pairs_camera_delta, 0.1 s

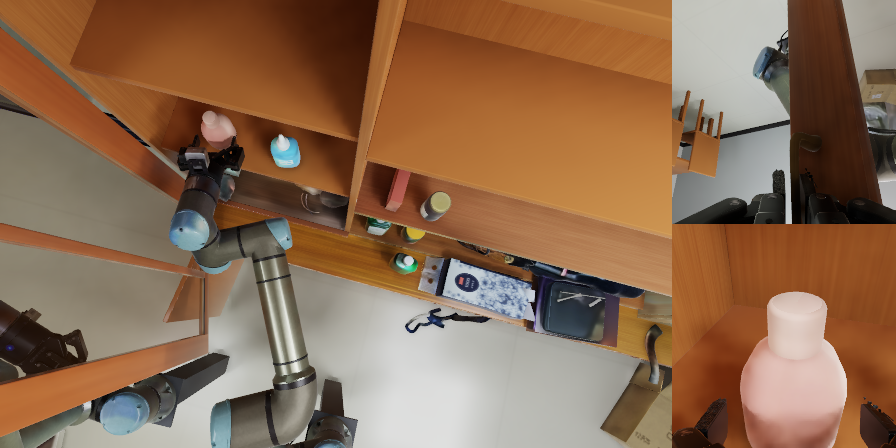R -296 -211 1038, 0 -76 65, 100 0 0, 87. L -482 302 812, 63 66 42, 67 -73 14, 12. Camera 1919, 0 -18 -98

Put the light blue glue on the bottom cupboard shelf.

R: position x=-1 y=+23 z=-12 rotation rx=+0.1 ry=+0.0 rz=+0.1 grip=+1 | L: position x=+0 y=+0 z=+0 grip=-1
